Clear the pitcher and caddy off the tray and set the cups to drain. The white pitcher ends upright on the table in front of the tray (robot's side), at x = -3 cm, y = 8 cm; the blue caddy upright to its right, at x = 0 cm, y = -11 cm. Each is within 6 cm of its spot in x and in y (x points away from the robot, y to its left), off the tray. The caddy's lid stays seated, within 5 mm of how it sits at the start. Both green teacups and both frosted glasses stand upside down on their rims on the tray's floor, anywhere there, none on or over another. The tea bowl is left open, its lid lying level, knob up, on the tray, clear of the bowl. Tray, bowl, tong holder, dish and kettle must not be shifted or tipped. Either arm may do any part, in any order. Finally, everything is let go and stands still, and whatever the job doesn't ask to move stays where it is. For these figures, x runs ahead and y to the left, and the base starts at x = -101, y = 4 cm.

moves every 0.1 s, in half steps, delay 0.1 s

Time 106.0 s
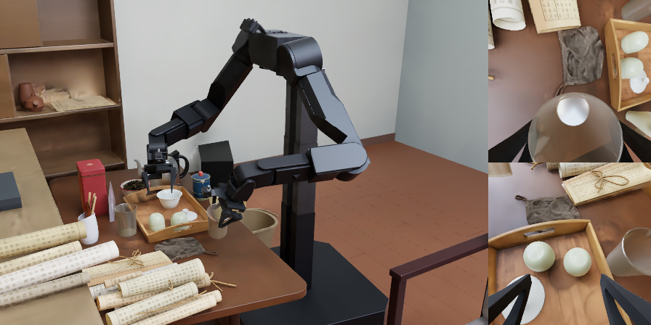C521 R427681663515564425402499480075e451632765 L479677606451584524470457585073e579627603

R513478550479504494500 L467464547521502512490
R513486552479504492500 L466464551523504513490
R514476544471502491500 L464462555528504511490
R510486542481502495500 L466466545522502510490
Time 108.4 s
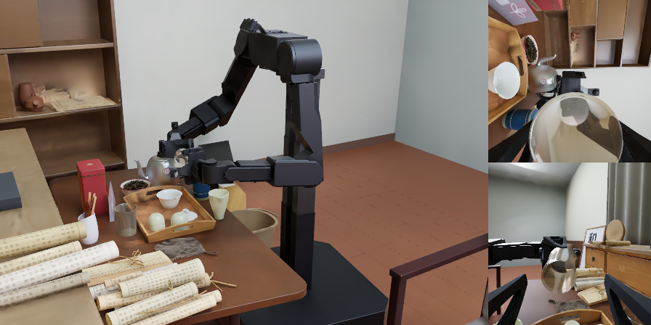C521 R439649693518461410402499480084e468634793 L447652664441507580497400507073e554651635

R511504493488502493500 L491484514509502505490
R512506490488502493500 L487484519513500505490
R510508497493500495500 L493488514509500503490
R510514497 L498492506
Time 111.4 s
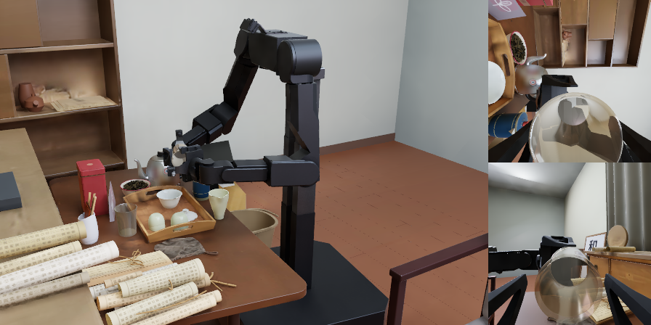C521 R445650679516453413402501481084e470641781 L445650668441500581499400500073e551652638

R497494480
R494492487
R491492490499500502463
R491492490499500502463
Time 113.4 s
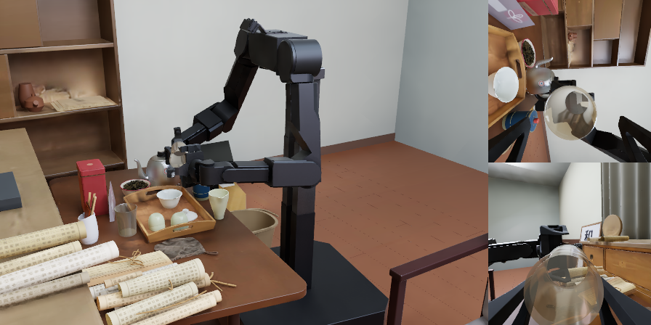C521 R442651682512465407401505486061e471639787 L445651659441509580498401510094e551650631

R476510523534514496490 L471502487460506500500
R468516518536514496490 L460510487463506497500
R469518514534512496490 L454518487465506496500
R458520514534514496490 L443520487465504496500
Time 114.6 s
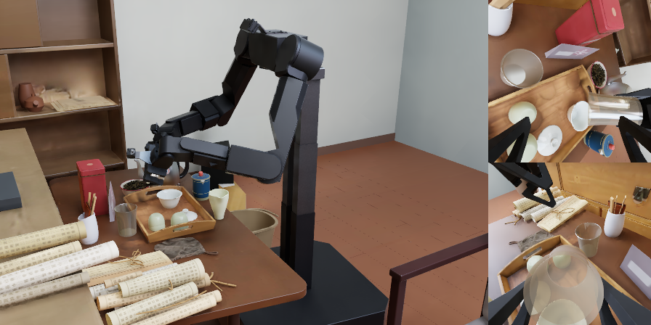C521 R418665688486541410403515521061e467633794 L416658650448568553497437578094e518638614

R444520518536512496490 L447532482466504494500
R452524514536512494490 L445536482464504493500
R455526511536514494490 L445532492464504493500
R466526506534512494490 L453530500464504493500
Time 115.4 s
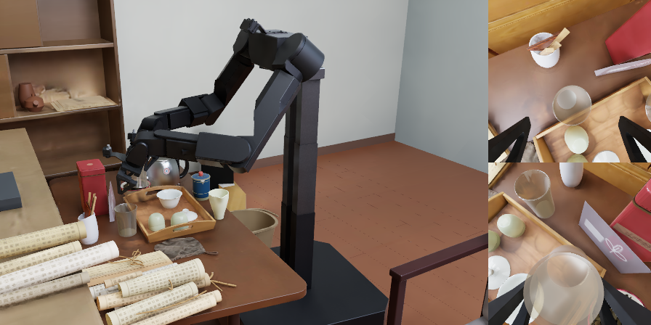C521 R401673695477582447411504545061e456630785 L398667642454588511498487599094e495626614

R496526494525508496490 L490536509477502493505
R504534495512504496490 L497542507486502497500
R506540496 L502544507
R506540502 L507542505
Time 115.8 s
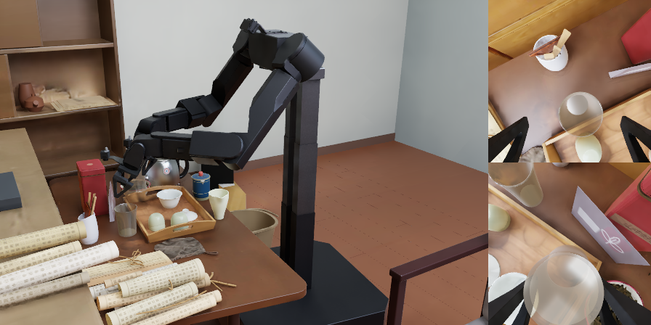C521 R399677694476588459413499549061e454630780 L395672642455589500499500600098e491624617

R511540504 L510540508
R515530499 L512534513
R516530497 L512532513
R518532498 L510532512
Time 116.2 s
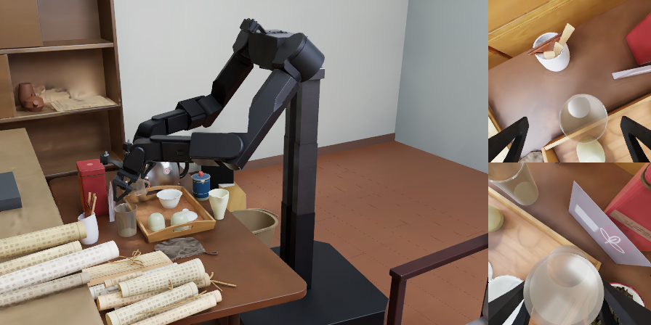C521 R398680695475588459413499550061e454630779 L395675642454589499498500600098e491625618

R518536503 L510534512
R518536503 L512536513
R518538503 L515538512
R521534501 L515532512
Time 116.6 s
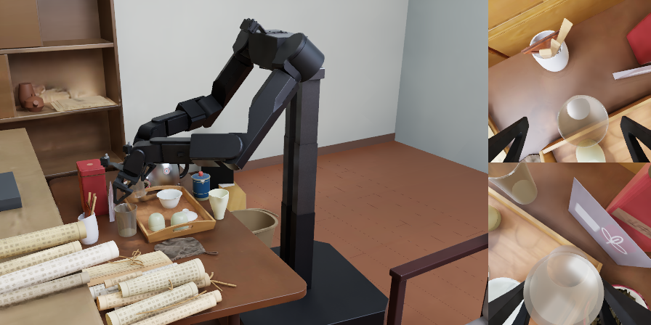C521 R398682695475588459413499550061e454631779 L395677642454589499499500600098e491625619

R521528501 L513526511
R519522501 L510520512
R517520500 L508518512
R517520500 L509518510
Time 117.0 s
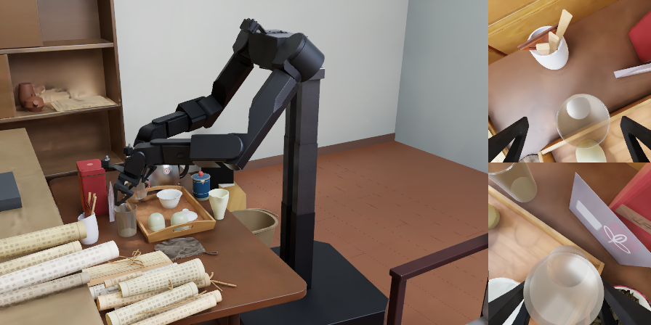C521 R398684695475588459413499550061e454631779 L395679642455589499498500600098e491626620

R515516499 L509518510
R508510501 L509516510
R500502500 L505510504
hold
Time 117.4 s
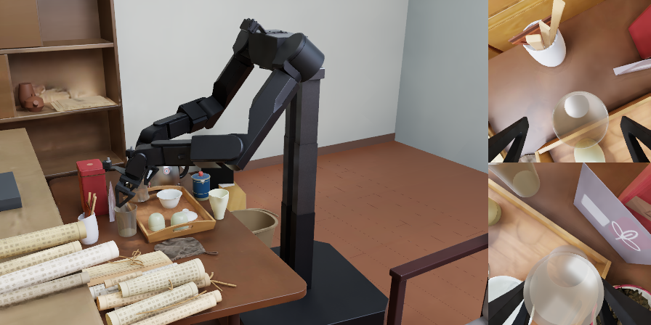C521 R400686695477589460413500549061e455632778 L397681644456590499499500600098e491626620

hold
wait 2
R504506500 L502510505
R511516504 L505524510
R519528507 L510540514
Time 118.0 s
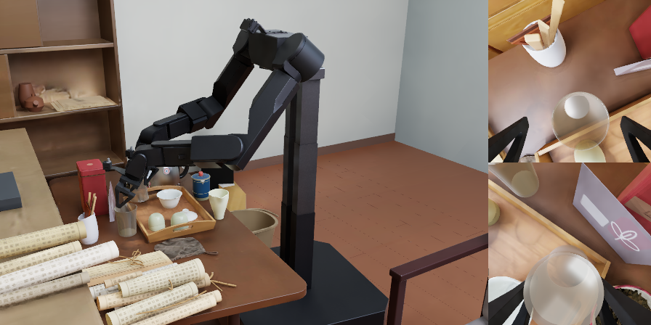C521 R400686695476588460413499549061e456632778 L396682644455589499499501600098e491627621

R524538509 L514550514
R516538508 L511550504
R511534504 L507548498
R505528504 L506540496
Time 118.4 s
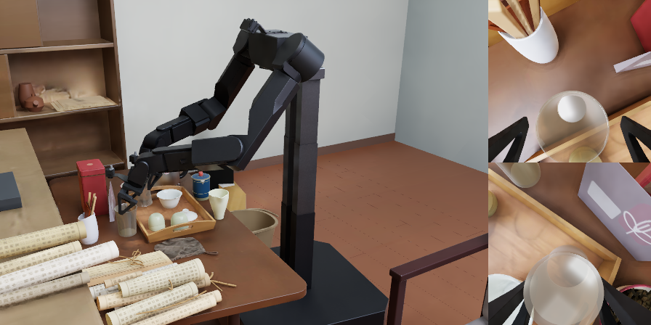C521 R403692696476588459413499549061e457634779 L397689646455589499500500600098e491628624

R506526502 L505534498
R505520504503500499521 L504522500
R505512504503500499521 L504512500
R505508504501500498517 L503504499501500498463
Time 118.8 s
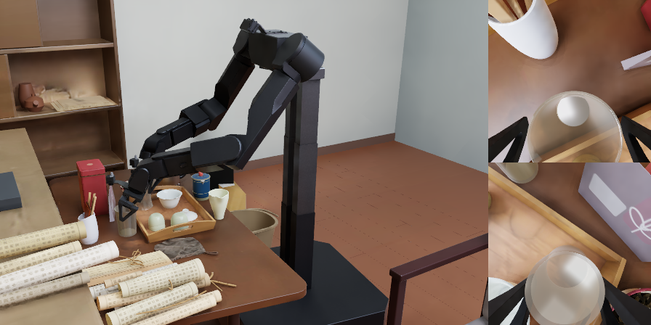C521 R403695696476588460413499549071e458634778 L397695646456590499499501600098e490628626

R505506504 L502504501501500498463
R500490517 L502504501501500498477
R495472530503504499500 L500504500501500498487
R497446531 L503490486498498499487
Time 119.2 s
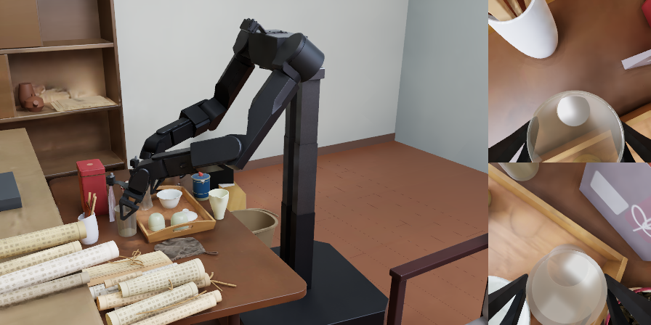C521 R404695696478589460413500549080e458634778 L398695646456590499499501600076e490628626

R494426534 L506476472498496499487
R495426526493500506500 L501444475
R498436516489498507500 L490416475498498506490
R504454512479494505500 L490414486509500510490
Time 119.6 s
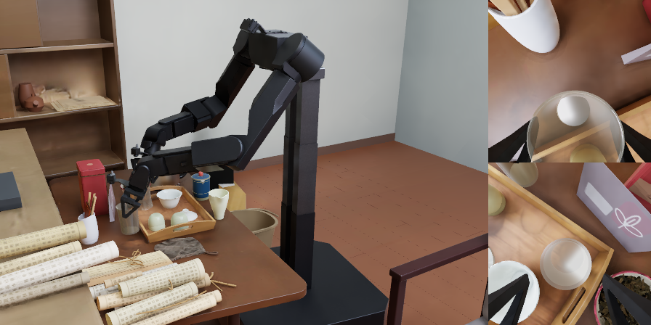C521 R405684699477588459413500549080e459633784 L400691645460591498498501600076e491629624

R505462510467488507500 L494420498522500510490
R507472515465490508500 L503430499533496510490
R510476519467492507500 L509442499535496509490
R519474511466490504500 L520452503538496508490
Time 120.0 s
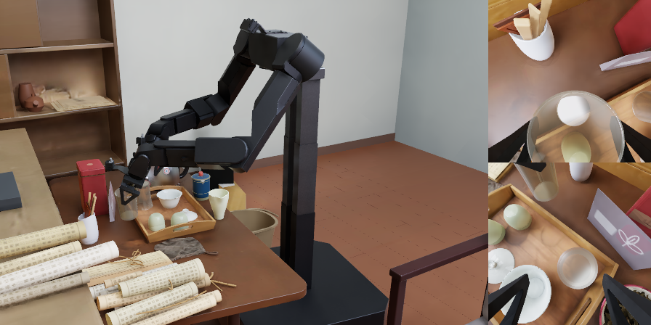C521 R408677697478575437409507540080e462632790 L400679647456589513498485599076e495629619

R521470508466488504500 L521450508538496508490
R520468514467490507500 L525448507537496510490
R520468520466492506500 L528446506537494510490
R526468522466490506505 L537450503538494508490
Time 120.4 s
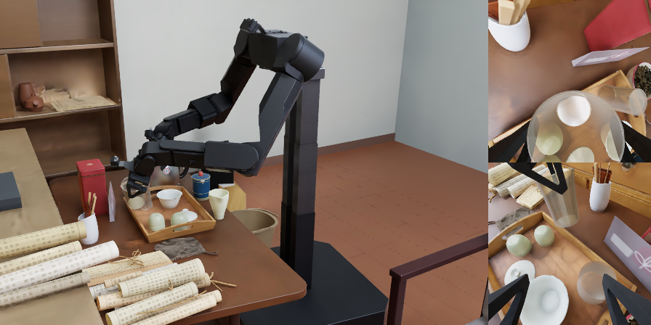C521 R414671695483554417405513528080e466631796 L405673652454581536496458591076e503634618

R528466521467490507505 L542452503538494508490
R526468521470492506500 L547454500535494509490
R530470522470492506500 L551454502534494511490
R531470520470492506500 L550456504535494509490e568534517
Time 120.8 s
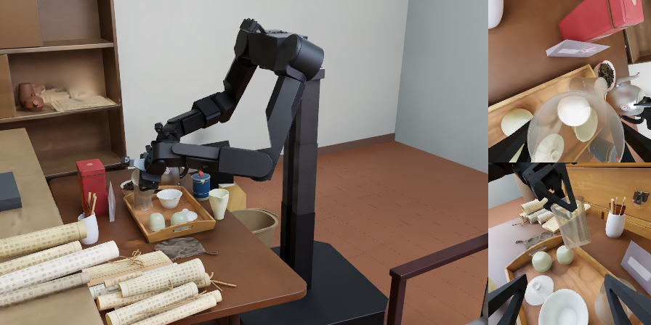C521 R422664695490529405402516515084e471631800 L414667657451567556494434575076e514640619

R533468521470492506500 L548458503537496510490e564532522
R532468518469490508500 L543456505539494510490
R530470516467490507500 L544458512537494510490
R524474509467492507500 L544456519539494510490
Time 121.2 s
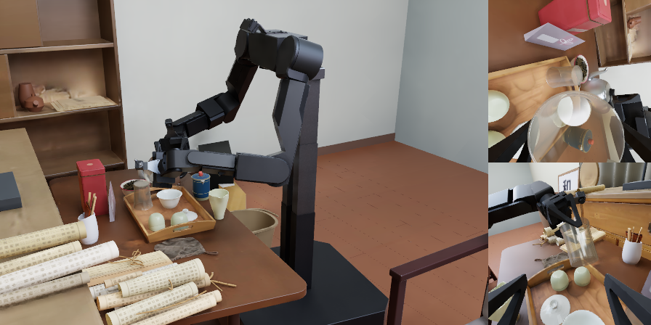C521 R432657696498503400401513502084e474632801 L424662659448549569494417555076e527646623

R521480506468492505500 L544456521540496508490
R521480495464490504500 L545456517538496508490
R518482492464490504500 L544456512537494510490
R510486491466490504505 L546458515537494510490
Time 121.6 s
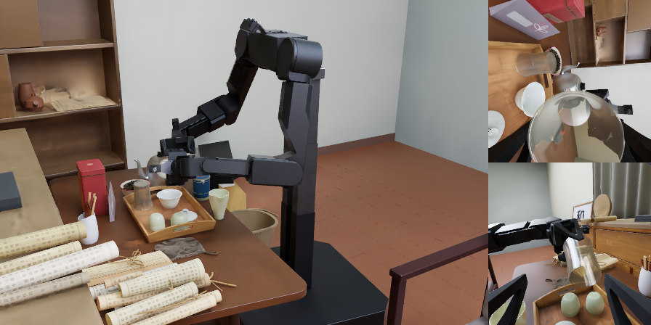C521 R438652696507478403401508491084e475634799 L433657663445527579495405529076e538650630

R504486489470490506505 L540464513533496508490
R496486488480494503500 L527468508522496508490
R496490483484496503500 L521470501516496508490
R500492483485494505500 L520468503519496507490
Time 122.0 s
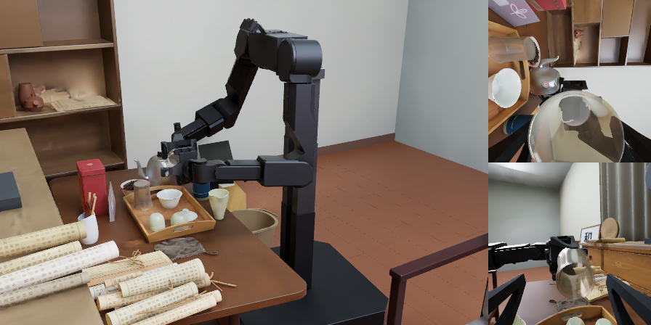C521 R441650695513459410401503484088e474637793 L441653667443510581496400509076e546652637

R498492478486496503500 L520472503515496506490
R492490486492498504500 L511478500509498505490
R493496489 L504480495502498505490
R493496489 L498480493502498507490
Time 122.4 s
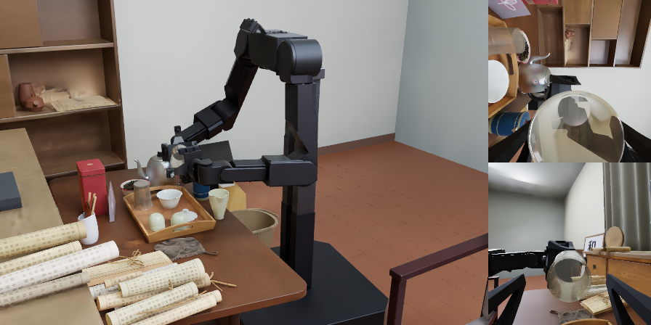C521 R442650692516453413402502481088e472638789 L444652668442503581497400501076e550653640

R494494483 L498480493502498507490e500498487
R495492479 L498482493e500496487
R495492479 L502490494
R494492487 L501490496
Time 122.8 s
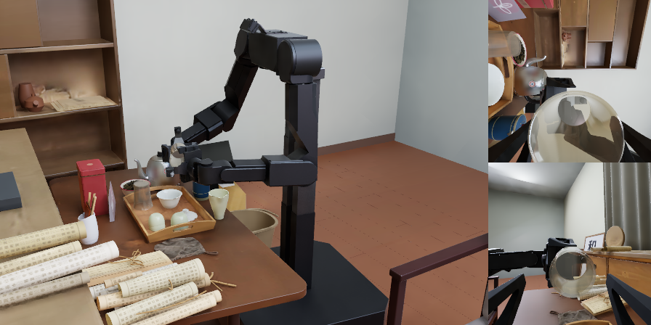C521 R442650690516453413402502481088e472639788 L443650668440500580499400499076e550653640

R492492493 L501494496
R491492496 L501496496
R490492498
R490492498
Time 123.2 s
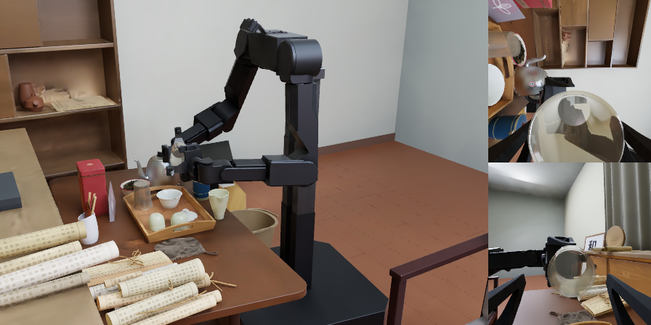C521 R442650689516453413402501481088e472639787 L444649667441500580499400500076e550653639

R492494499
R496498500
hold
hold
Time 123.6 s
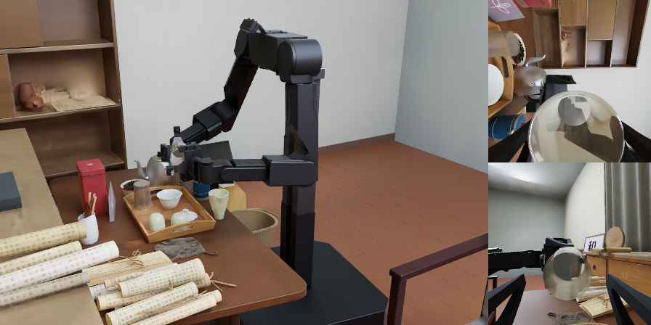C521 R441649688516453413402500481088e471639787 L444649667441500581500400500076e550653639

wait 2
R502498488
R503496475
R508494460
R510492450
R511494453
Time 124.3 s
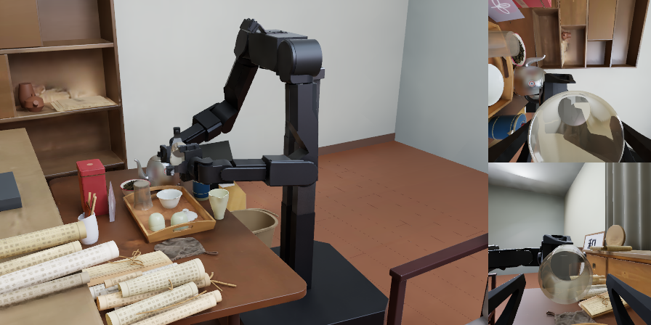C521 R442649684517455412402500481088e471640784 L444649667441500581500400500076e550653639

R509496459
R506496468
R505496474
R504496484
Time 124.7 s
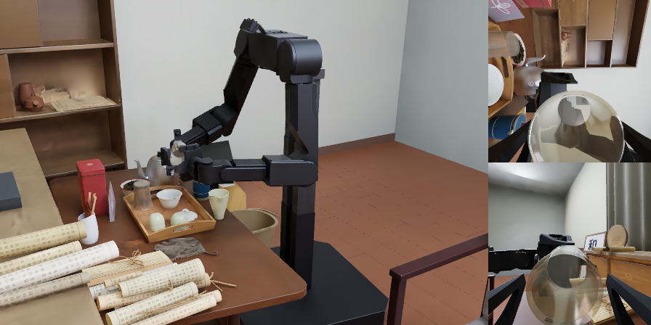C521 R443649677517454413402500481088e471642779 L444649667441500581500400500076e550653639

R504498491
R502498494498500499461
R500498494498500499461
R503496493498500499474
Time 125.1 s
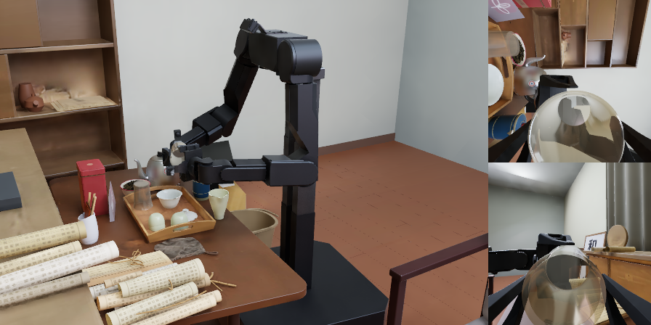C521 R444649676517454413402500481070e471642778 L444649667441500580500400500076e550653639

R503496493498500499487
R503496493498500499487 L500500500500502500523
R503496493498500499487 L500500500500502500523
R502494494 L498500499498500499518
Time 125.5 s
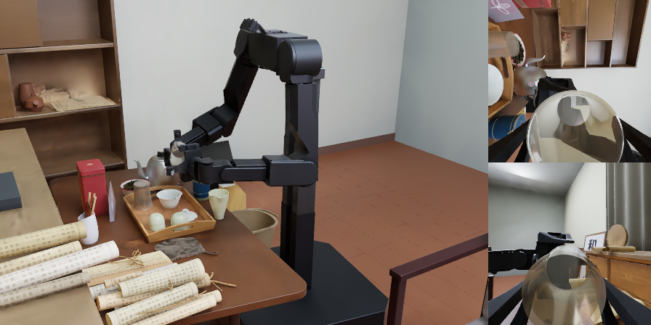C521 R444649675517454413402500482063e471642777 L444649667441500581500400499087e550653639

R501494498
hold
hold
hold
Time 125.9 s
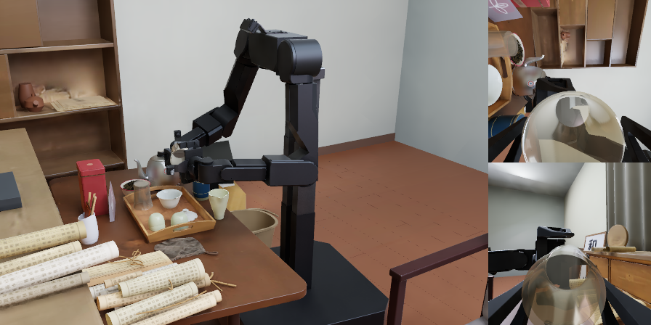C521 R444649674516454413402500481063e471642777 L444648667441499581500400500097e550653638

R497500525 L500508478
R496502550501500498490 L501512462495500496500
R495506554506500500490 L505512440496498494500
R490514554513502500490 L509504431
R492514533521504501490 L525506428
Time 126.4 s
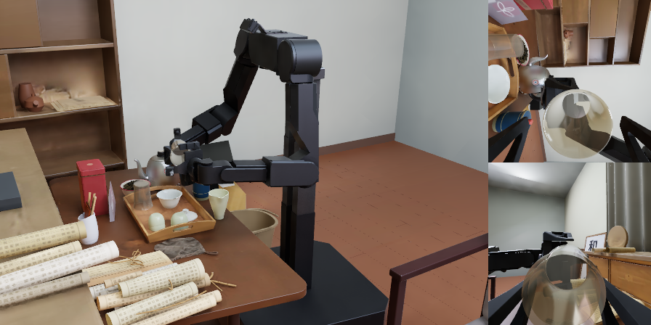C521 R443649680517455412402500481063e471641781 L445649661442502582500400503097e551651634

R493510519529504502490 L540510434e542482456
R496504516523502502490 L540516445501496496500e543480459
R488500515521504506490 L548526447501498492500
R481504510529504507490 L548514447506498496500
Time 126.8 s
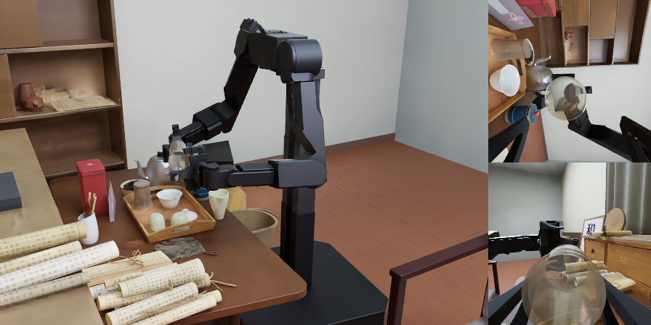C521 R441651681516471405401502483063e471640786 L451649650442502582500400503097e556648626

R481500512523504507490 L540512449503496497500
R478504507523504507490 L543514441501496496500e545472459
R472512496530504505490 L550508442505496498500e549468454
R474502497521502506490 L544518452498498493500
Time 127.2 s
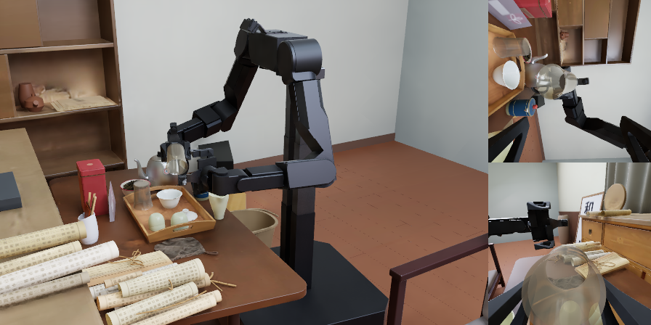C521 R439654680514492401401504485063e471638787 L458647640442499581502400500097e562645621

R469504493523502507490 L538518461502498494500
R466520487535502504490 L537510458
R460524483538504506490 L536512456503496497500
R452526480538504508490 L533516459502496494500e531476475
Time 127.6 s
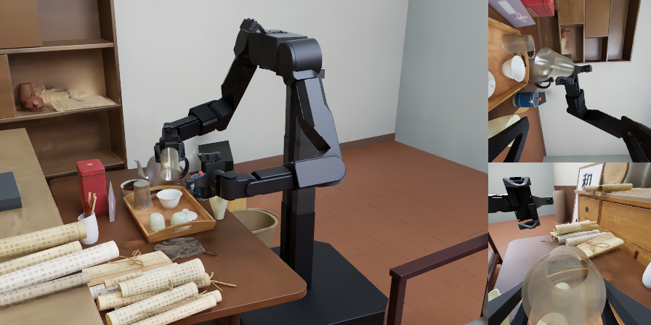C521 R433658677512514402401504488063e466637785 L465648633443500582502400501097e568641615

R454528481537502505490 L518512475503496497500e520482480
R456528475537502503490 L513518488500498494500
R460526475537504505490 L508516501504498495500
R464524476537504505490 L507514505504498495500
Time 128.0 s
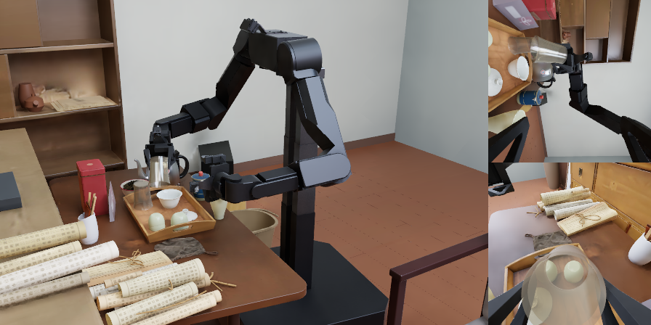C521 R423664674508542410400503492063e458634780 L467648628442500581502400502097e570638612

R471522481537502503490 L506512502
R473522481537502503490 L507512503
R475518482537502505490 L506510502
R480518484537502503490 L502506501
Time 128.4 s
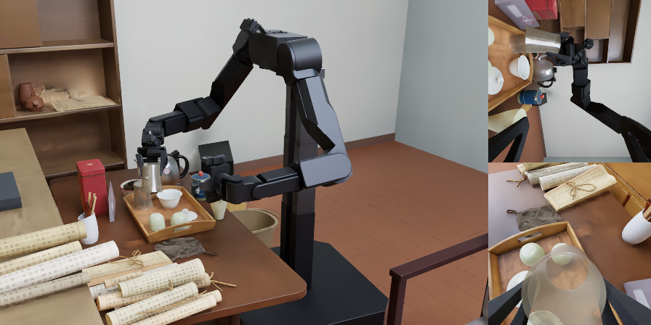C521 R417669671504566425400501495063e452631773 L468649629441500581501400501097e571638612

R485518488537502503490
R487516489537504503490 Le501494492
R492518493531502503490 Le502494490
R496518492525500503490 L502504501
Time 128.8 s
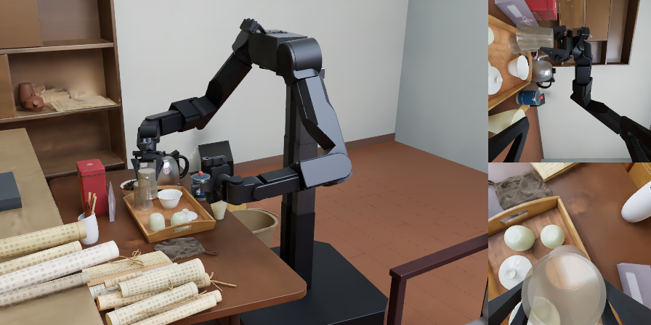C521 R414673670501584446400500498063e448629765 L468649629441499581500400499097e571638612

R498530499515502501490 L501500496
R500534500 L501500496
R502538505
R506536507
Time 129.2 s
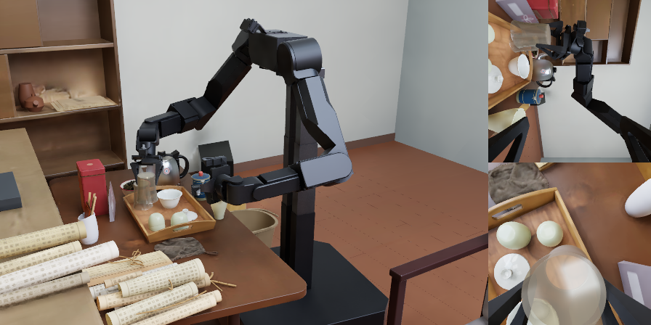C521 R413677669500587451400499499063e446628761 L468650629441500581500400499097e571637612

R509532504
R511530504
R512530507
R512532507
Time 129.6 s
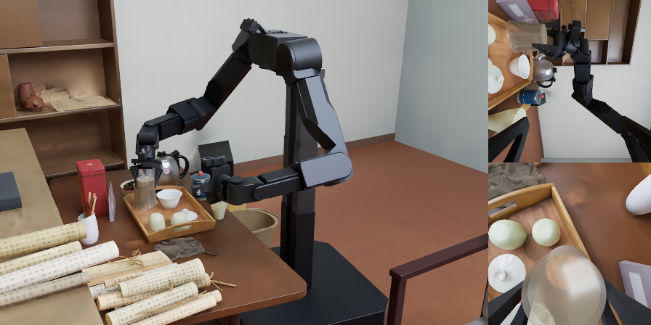C521 R412680669499587451400499500063e446629761 L468650629441500581500400500097e572637611

R515534506
R515530506
R515522506
R513516505
